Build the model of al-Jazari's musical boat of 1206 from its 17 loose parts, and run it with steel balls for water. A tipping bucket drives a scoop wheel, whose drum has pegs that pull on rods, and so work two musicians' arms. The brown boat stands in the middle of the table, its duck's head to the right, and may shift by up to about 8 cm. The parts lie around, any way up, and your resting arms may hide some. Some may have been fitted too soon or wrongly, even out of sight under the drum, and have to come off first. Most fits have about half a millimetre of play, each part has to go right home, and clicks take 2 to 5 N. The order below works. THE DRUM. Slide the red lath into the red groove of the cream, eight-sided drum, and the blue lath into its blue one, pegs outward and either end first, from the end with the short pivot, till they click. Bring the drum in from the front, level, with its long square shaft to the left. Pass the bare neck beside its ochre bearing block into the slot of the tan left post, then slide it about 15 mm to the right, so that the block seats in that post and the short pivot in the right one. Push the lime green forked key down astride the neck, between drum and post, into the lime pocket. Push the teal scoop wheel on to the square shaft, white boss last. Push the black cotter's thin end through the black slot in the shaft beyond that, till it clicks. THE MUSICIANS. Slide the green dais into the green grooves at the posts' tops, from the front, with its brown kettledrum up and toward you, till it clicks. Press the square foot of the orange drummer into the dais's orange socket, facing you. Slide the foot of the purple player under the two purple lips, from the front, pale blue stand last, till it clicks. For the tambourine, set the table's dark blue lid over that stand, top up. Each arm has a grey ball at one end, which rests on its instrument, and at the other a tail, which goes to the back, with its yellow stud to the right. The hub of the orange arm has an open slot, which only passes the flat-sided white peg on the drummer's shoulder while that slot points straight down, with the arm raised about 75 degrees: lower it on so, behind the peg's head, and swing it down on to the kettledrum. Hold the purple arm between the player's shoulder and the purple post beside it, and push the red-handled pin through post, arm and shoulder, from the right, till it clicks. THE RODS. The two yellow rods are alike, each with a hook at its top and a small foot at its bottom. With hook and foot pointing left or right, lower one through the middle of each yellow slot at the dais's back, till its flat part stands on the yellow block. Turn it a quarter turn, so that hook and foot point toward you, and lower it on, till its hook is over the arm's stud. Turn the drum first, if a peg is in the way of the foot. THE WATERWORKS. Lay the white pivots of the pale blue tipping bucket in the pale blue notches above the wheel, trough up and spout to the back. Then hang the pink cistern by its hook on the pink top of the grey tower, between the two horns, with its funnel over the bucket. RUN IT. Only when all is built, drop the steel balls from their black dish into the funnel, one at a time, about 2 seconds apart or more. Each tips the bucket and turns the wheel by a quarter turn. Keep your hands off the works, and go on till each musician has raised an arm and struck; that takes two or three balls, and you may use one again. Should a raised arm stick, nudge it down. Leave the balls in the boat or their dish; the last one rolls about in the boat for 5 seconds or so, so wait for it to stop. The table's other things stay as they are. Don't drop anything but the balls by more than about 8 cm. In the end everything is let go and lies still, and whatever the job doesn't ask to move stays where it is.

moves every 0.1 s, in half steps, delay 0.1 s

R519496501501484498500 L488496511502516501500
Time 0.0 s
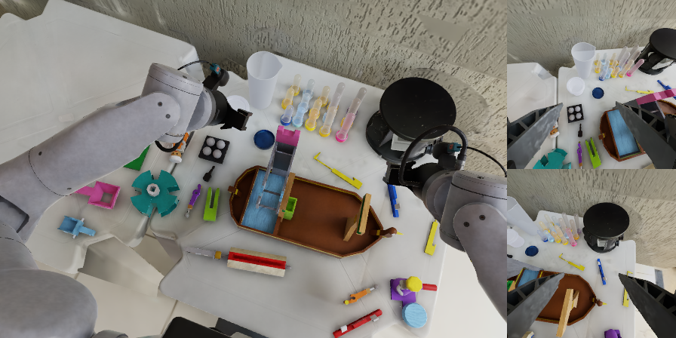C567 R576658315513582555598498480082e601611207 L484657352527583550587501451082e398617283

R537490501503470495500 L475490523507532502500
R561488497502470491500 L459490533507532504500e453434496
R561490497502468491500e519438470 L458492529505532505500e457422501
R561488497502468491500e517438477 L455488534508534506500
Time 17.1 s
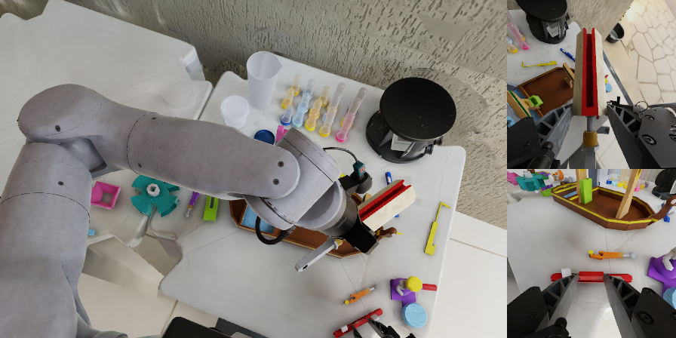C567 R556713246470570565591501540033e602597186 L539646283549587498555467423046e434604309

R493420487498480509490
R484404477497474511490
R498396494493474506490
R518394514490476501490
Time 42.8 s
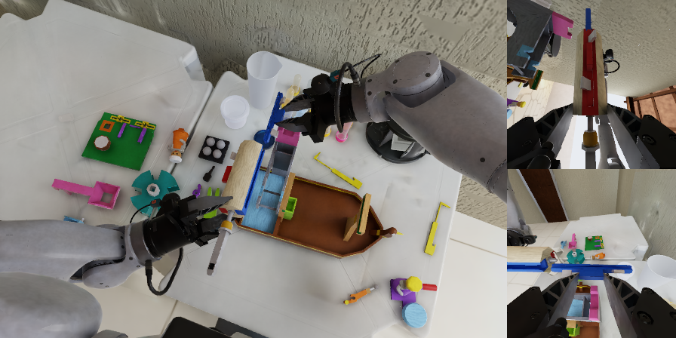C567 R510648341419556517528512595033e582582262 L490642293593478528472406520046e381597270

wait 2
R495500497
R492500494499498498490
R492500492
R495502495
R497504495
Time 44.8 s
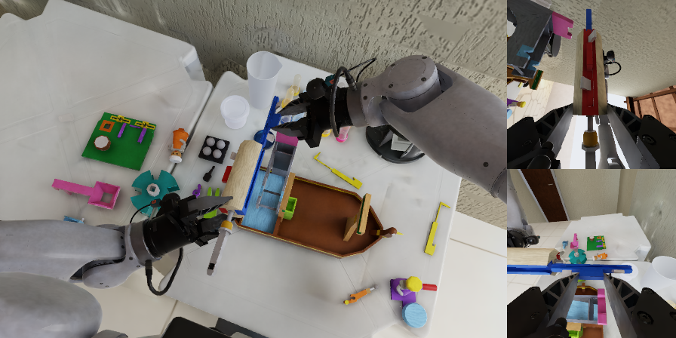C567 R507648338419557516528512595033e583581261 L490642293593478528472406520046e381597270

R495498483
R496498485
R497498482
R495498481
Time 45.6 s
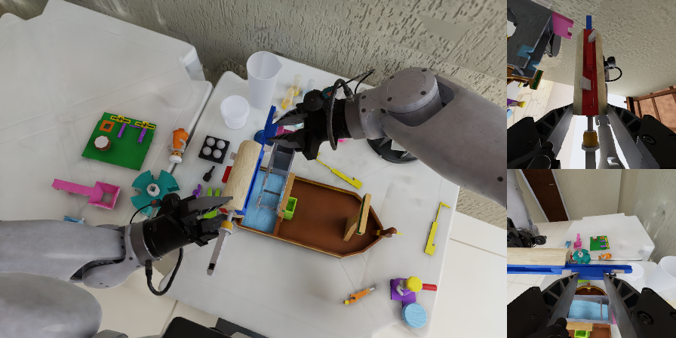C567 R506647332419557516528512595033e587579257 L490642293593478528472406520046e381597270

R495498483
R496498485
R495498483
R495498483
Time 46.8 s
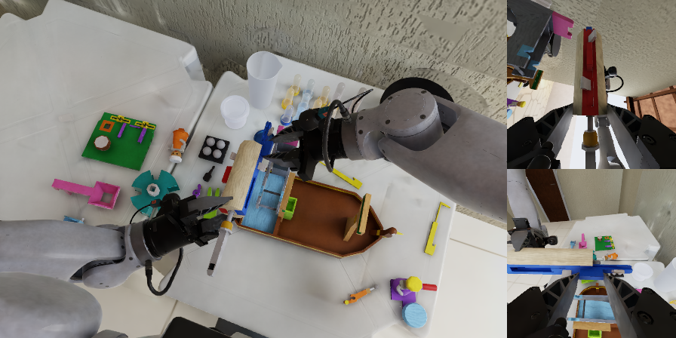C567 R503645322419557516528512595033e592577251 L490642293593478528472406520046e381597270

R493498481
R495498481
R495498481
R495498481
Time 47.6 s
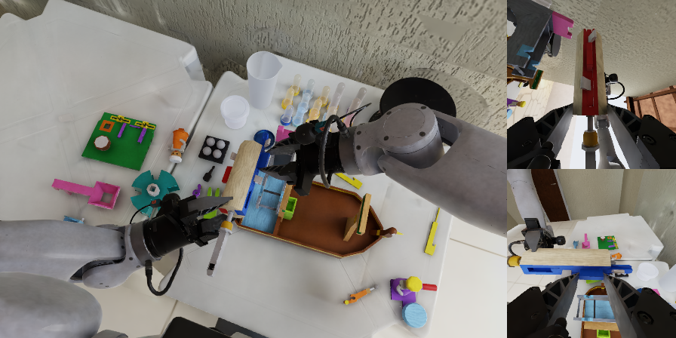C567 R501644315419557517528512595033e595576247 L490642293593478528472406520046e381597270

R493498481
R493498479
R494498479
R494498479e508508490
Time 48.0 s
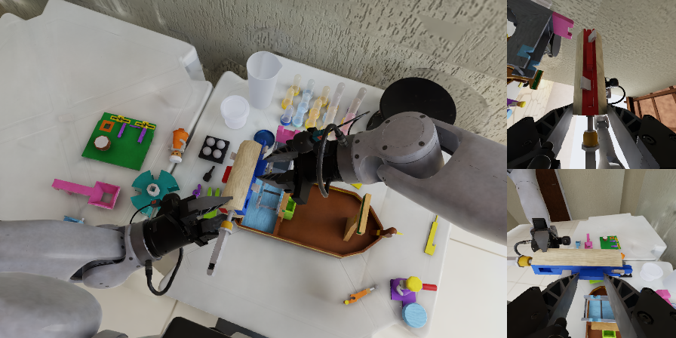C567 R500644311419557516528512595033e596575245 L490642293593478528472406520046e381597270

R497498488e504510493
R495500489
R495500487
R494500485
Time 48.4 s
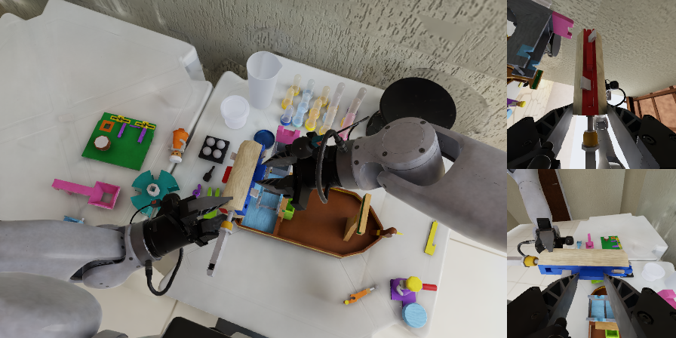C567 R499644309419557516528512595033e597576244 L490642293593478528472406520046e381597270

R496500491
R496500491498498501490
R496500491
R495500487498498501490
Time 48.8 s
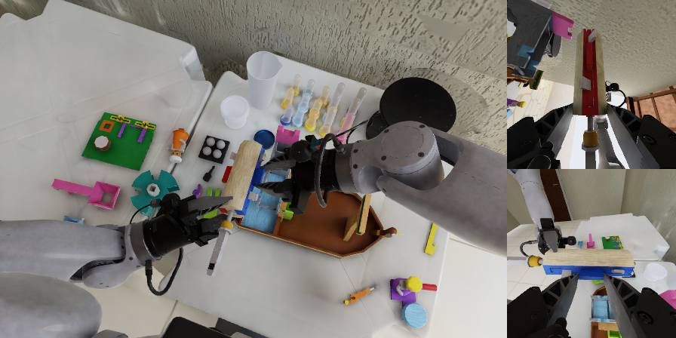C567 R498644307419557516528512595033e597576243 L490642293593478528472406520046e381597270

R493500487
R493500489
R493502489
R493502489
R493500489
R493500489
R494500491
R494500491
R494500491
R497502495498498501514
R500502500500500500509
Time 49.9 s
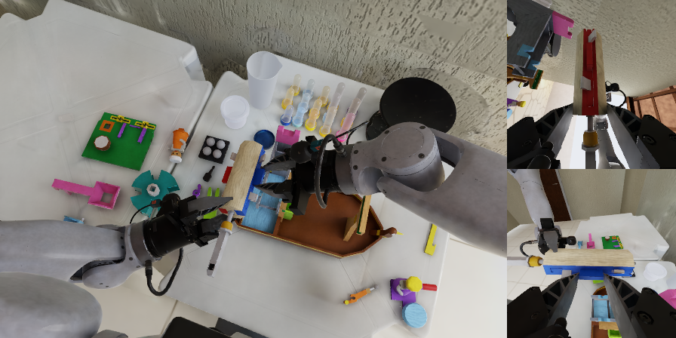C567 R499644307419557516528512595034e598576242 L490642293593478528472406520046e381597270

R515492496500500500506
R532480496
R537476499506496498500 L501498498
R533480502512492497500 L505498497
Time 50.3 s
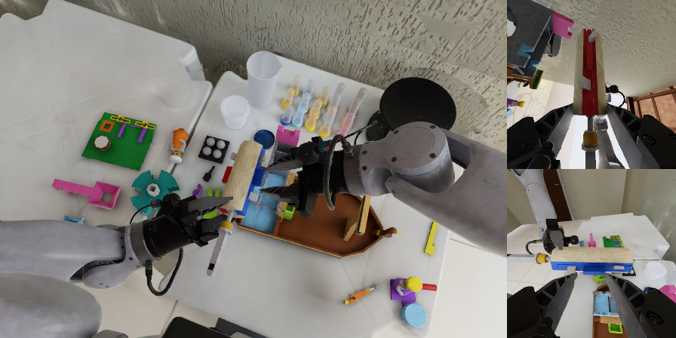C567 R502642305419557515526512596042e599575240 L490642293593478528472406520046e381597270

R524490504522486498523 L503498497
R520498507531482500523
R520496499533484502512
R520492491532486504500
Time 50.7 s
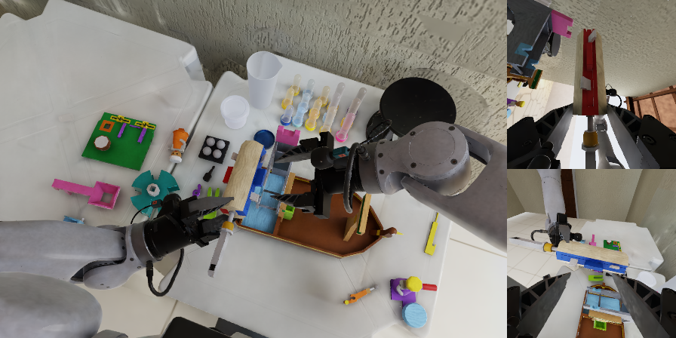C567 R506639305418555515514494599063e600574236 L491641293593478528471406520046e381597270

R516486483533484506500
R516484481533484506500
R512486484532486504500
R509488487534486504500
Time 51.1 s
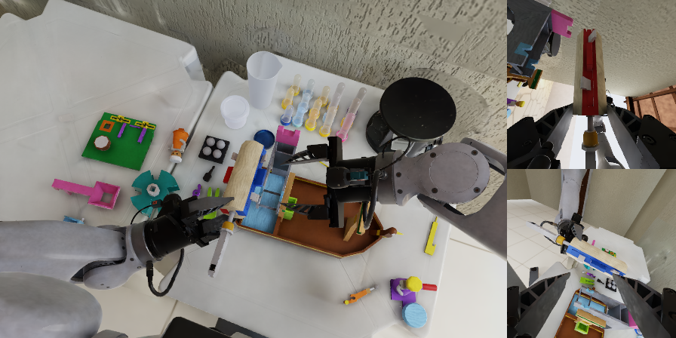C567 R509637301414548517502470595064e603576231 L491641293593478528471406520046e381597270

R501490489534484506500
R498494492532484504500
R493500498532484504500
R490502503532484504500
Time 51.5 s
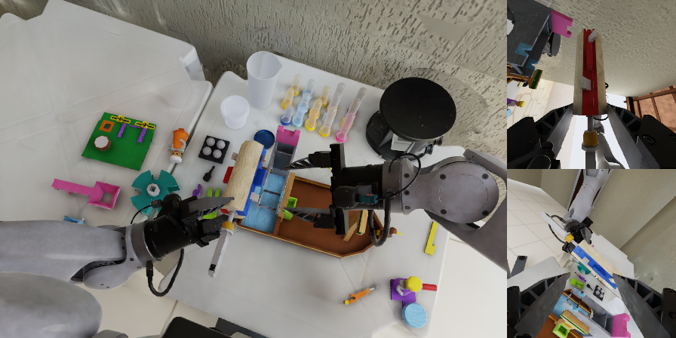C567 R508635299411541517491447584064e604578228 L491641293593478528471406520046e381597270

R489508507532482504500
R486510510532480504500
R483516515530480503500
R481516515530480503500e489536528
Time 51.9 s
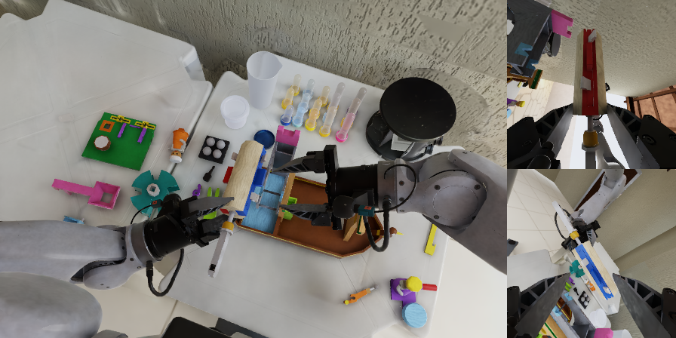C567 R507636299408536514483430569064e603581230 L491641293593478528471406520046e381597270

R481516515530480503500e488540526
R485514512524484504500
R488510509517488504500
R490508509517488502500
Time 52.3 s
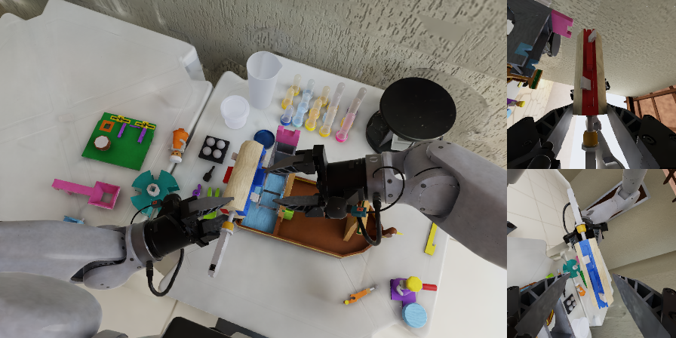C567 R503639301406533508476417550064e601587236 L491641293593478528471406520046e381597270

R490506509515488502500
R492506508515490502500
R492506508513490503500
R492504508519484503500
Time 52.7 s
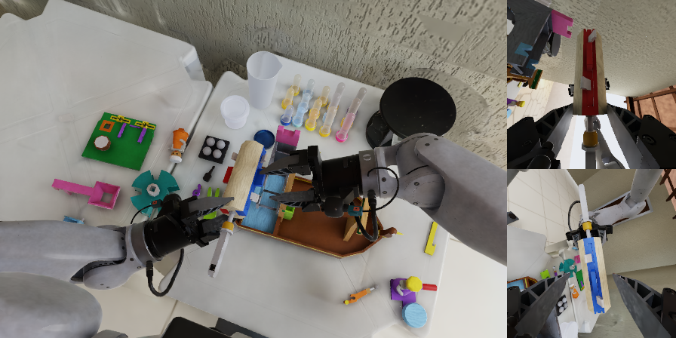C567 R502641302405531503472411536064e599591239 L491641293593478528471406520046e381597270

R492504508526480504500
R493502506516488504500
R495502505
Re498494507
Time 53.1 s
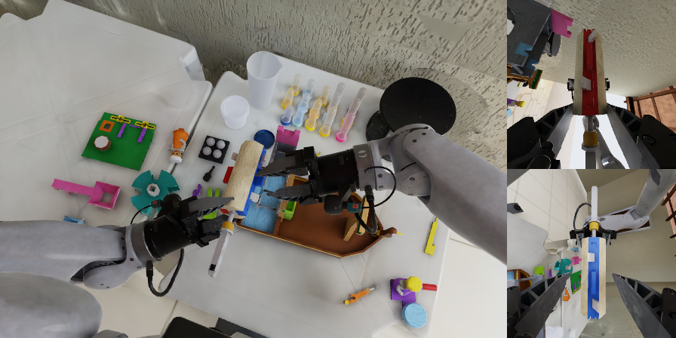C567 R500642303404529497471407521064e597596241 L491641293593478528471406520046e381597270

Re500492506
hold
R501498504
hold
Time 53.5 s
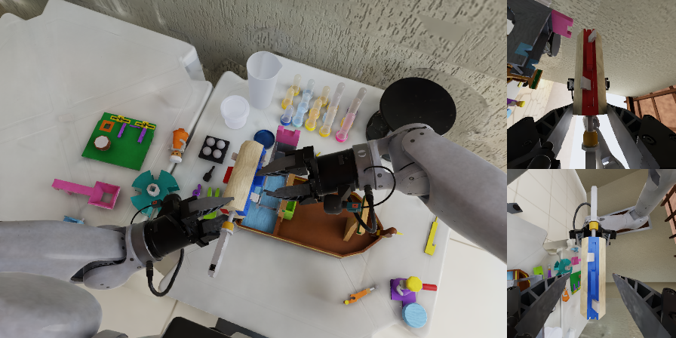C567 R500642303404529497471407521064e596595242 L491641293593478528471406520046e381597270

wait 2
R482504501
R468508502
R464508497
R476506494
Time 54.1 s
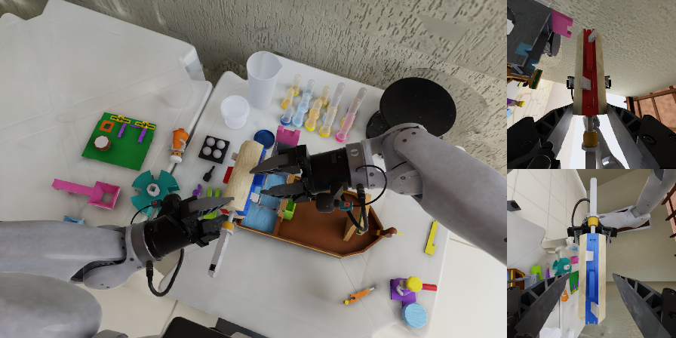C567 R497643304404529498471406521064e595595244 L491641293593478528471406520046e381597270

R482506494
R482506494e495488514
R482506494e493486514
R488502495
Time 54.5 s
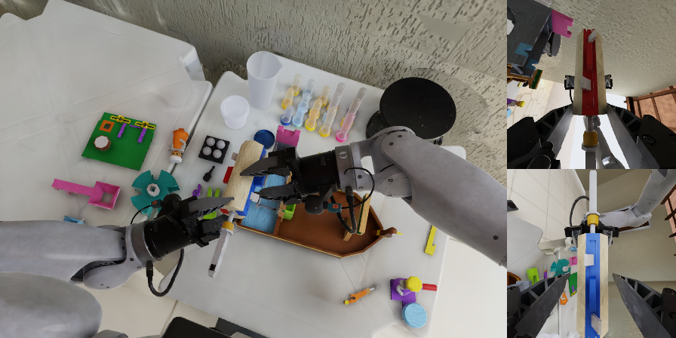C567 R493644304404528498472406521064e594595246 L491641293593478528471406520046e381597270

R491500496
R489502497
R487504497
R489504497
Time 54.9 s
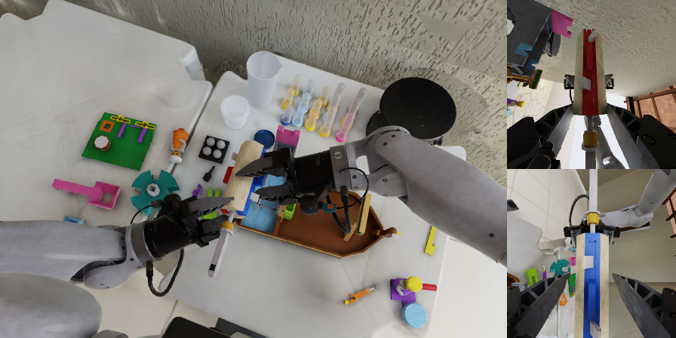C567 R491644304404529497471406521064e593594247 L491641293593478528471406520046e381597270

R489504497e496488509
R493504496e496484509
R497500497501500498460
R499498498501500498460
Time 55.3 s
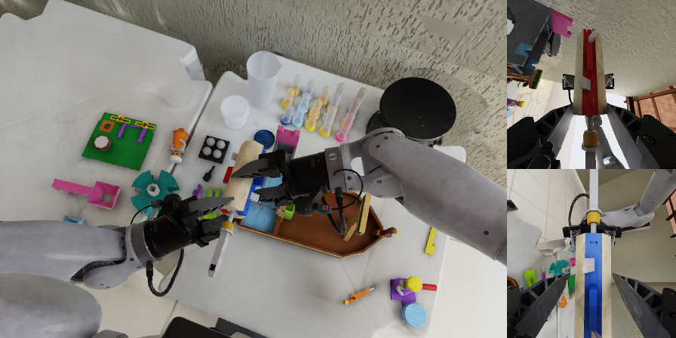C567 R489645304404529497471407521057e592593249 L491641293593478528471406520046e381597270

R499498498500498500460
R501502498500498500460
R501502498500500500460
R499500498500500500460
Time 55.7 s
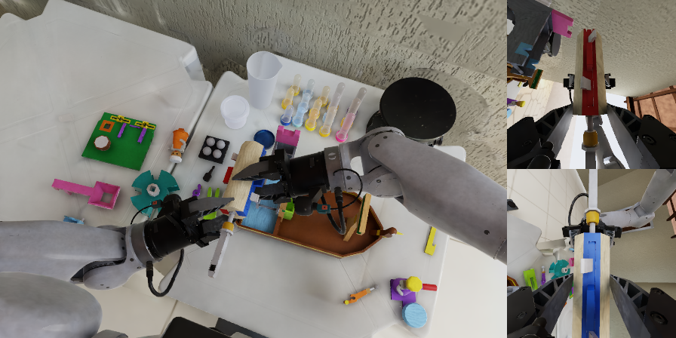C567 R489645304404529497471407521046e592593249 L491642293593478528472406520046e381597270

hold
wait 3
L500500500500500500518
L500500500500500500518
L482506494500500500515
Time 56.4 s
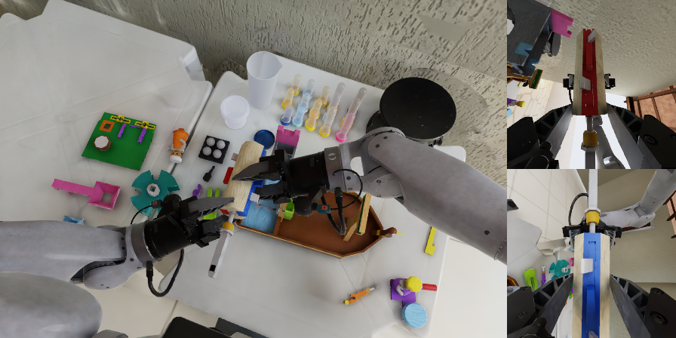C567 R489645304404529497471407521046e592593249 L491641293593478528472406520054e380597270

L464510489
L455518485
Re498486507 L457518484
R509508502495510487490e506464498 L459518486507498511500
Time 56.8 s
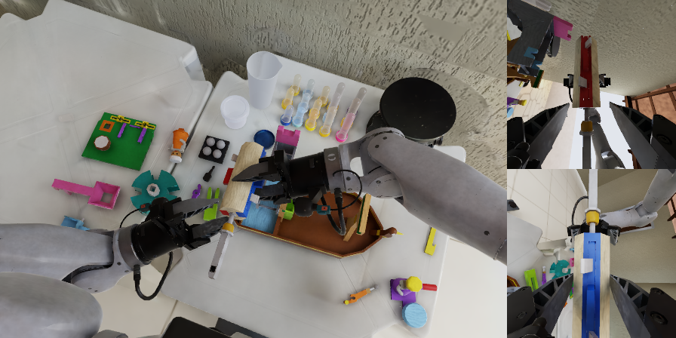C567 R489645303404529497471407521046e592593249 L485642291593476528470407520062e380595270

R517518502491518473490 L459516486513496517500
R524512496489522472490 L461512494518494522521
R529510499487524472490 L466512496524494527521
R530504496485524473490 L470512504524494529511
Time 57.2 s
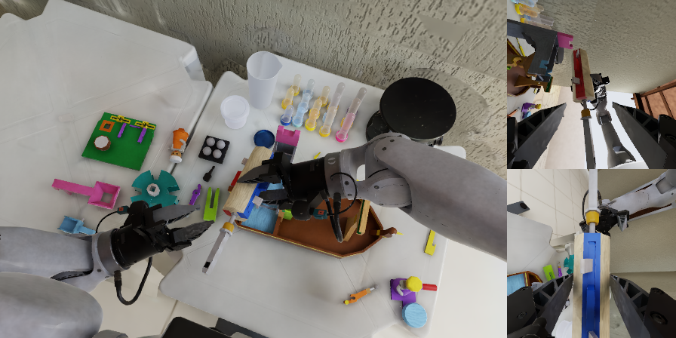C567 R493649303411545507459415533046e595584247 L476645290594485529482402507076e378587268

R534500495483524475490 L474510511524494529500
R536498489482524478490 L477508516524496529500
R538500486482526480490 L479506522526498528500
R540502477479526483490 L483504529528500528500
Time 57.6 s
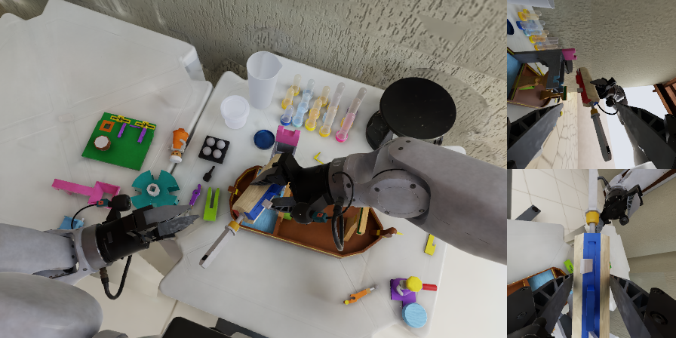C567 R498650302421560513453427550046e597577243 L472647292595498531500400492082e377579267

R542504472477526483490 L486504535526500528500
R545508466477528483490 L488502540526500528500
R545510459476528486490 L489500544528502528500
R546518453474526488490 L492498548528504528500
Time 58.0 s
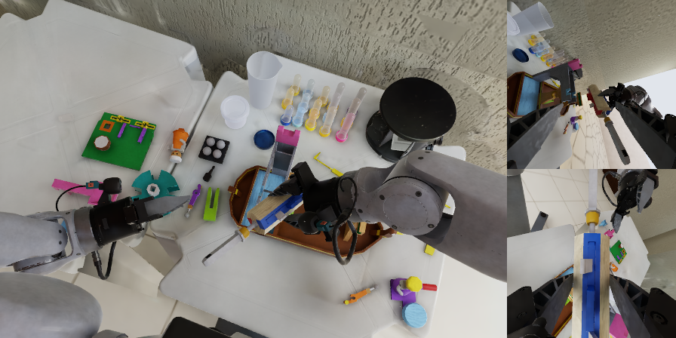C567 R507652294434573516457446573046e600572236 L468649300594513532523407471082e378570265

R546524453475526490490 L494498549526504528500
R527516470486516493490 L498496532517502516500
R524520471486516493490 L498496532514504515500
R531534461479522491490 L498502542518506522500
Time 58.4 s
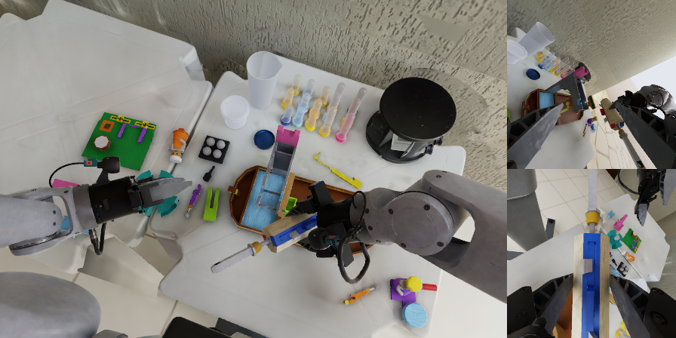C567 R514656286441580513466461585046e603572229 L467649307592524532537417457082e378565263

R524528467484516494490 L497498538517504516500
R522534472484516496490 L497498538517504516500
R526550466478522493490 L498502546519506524500
R523544469482516494490 L500498541517506518500
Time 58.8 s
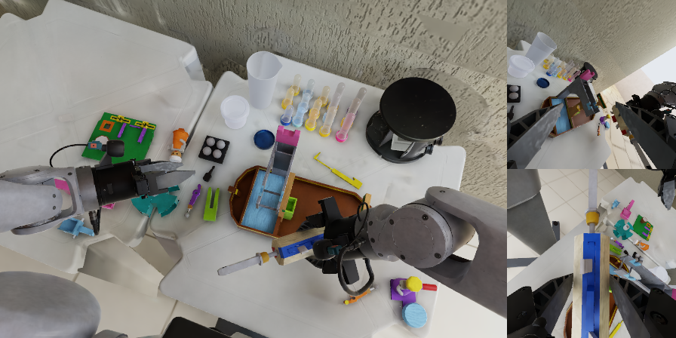C567 R519662279447584509476474594046e604573226 L467649315589533532546429447082e378564262

R518548481484516494490 L500496541517506516500
R521562486479522491490 L500502548518508520500
R517556485481518490490 L501496543517506516500
R512558499485516489490 L503496543515506517500
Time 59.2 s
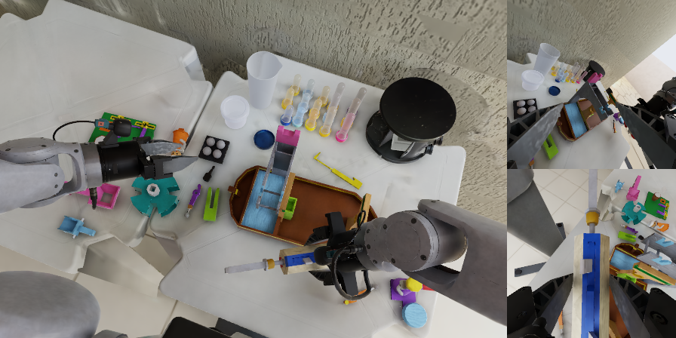C567 R523673275452587504488489599046e604576228 L466649324585541532552443436082e378565263

R509568512485520489490 L501500545516508521500
R510566514487518489490e485534539 L502496547517508516500
R506560523489518488490e482536542 L503498545514508515500
R504558538491522488490 L502498547515510519500
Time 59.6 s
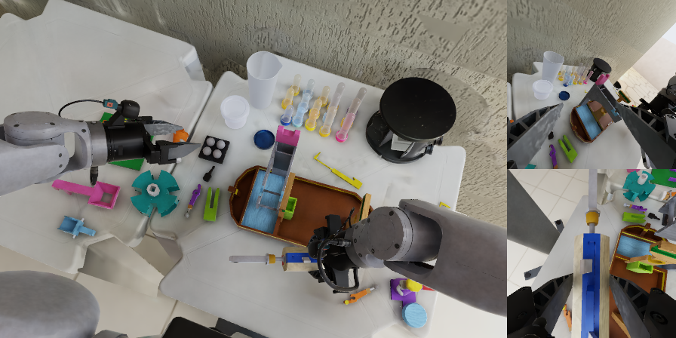C567 R525684277458591501501499600046e601581236 L467650332581549532554457428082e378568264

R503558543493520487490 L504496547515510517500
R503550551495520487490 L504496555518512520500
R505544559498522484490 L502498564519514524500
R504526540501512489490 L504492547514508513500
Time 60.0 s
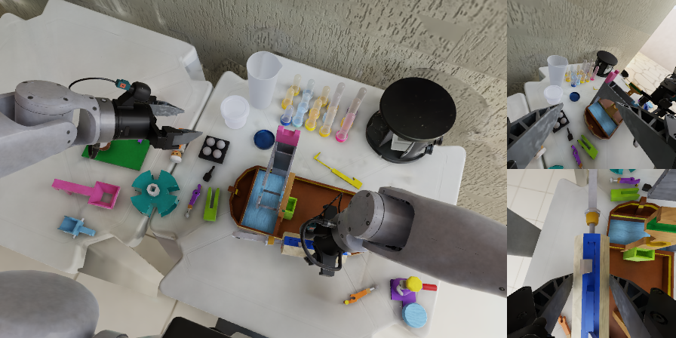C567 R526695286467594503518504598046e596588244 L466650341575558530553474419082e378574267

R506516538501512489490 L505492544514510513500
R514514552502522485490 L501502553517516525500
R509510541504514491490 L505492567519518524500
R503506512 L506492564518518522500
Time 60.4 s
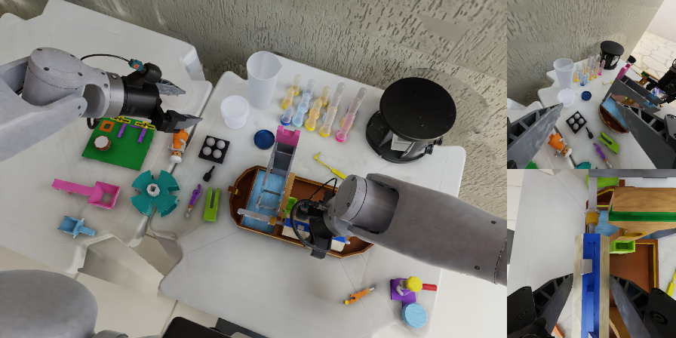C567 R527698294475596507530501596046e593591249 L466651350570565530548488413082e379582271

R504504501 L507490544511510512500
R505502503 L507492533509508510500
R505502503 L499498535510512516500
R505502503 L503496536510512514500e524538527
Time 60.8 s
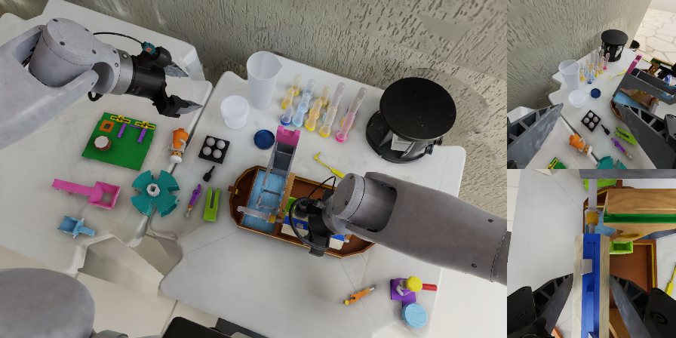C567 R527698296475597507531501595046e592592249 L466650359563572529539502408082e383592276

R504502501 L504498524506508507500e517528518
L505498517503506505500
L498502517504506509500
L501498518506506507500
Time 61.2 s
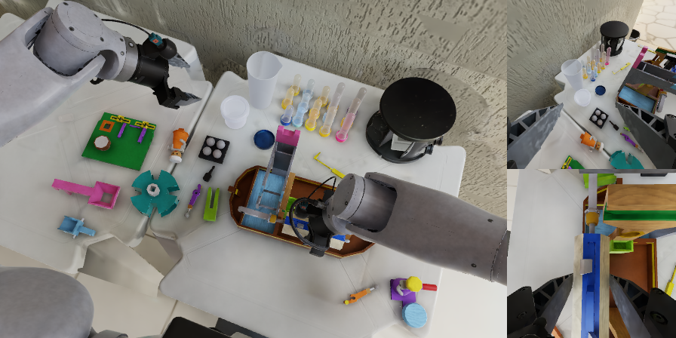C567 R527698296475597507531501595046e592591250 L466650364559576528531510406082e387597281

L500502515503506505500
L501502512503506505500
L501500512503506505500
L501500512503506505500
